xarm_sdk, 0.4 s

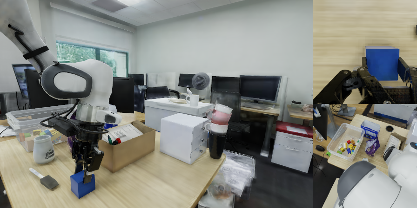R 353 -187 53, -22 -1 -97, 6 100 -2, 51. Camera 138 -597 360, 81 56 -19, 57 -82 3
arm.set_servo_cartesian([353.1, -186.8, 52.6, -178.6, -12.9, 176.1])
arm.set_gripper_position(477)

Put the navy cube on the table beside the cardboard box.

arm.set_servo_cartesian([353.7, -184.5, 54.4, -180.4, -12.4, 175.5])
arm.set_gripper_position(99)
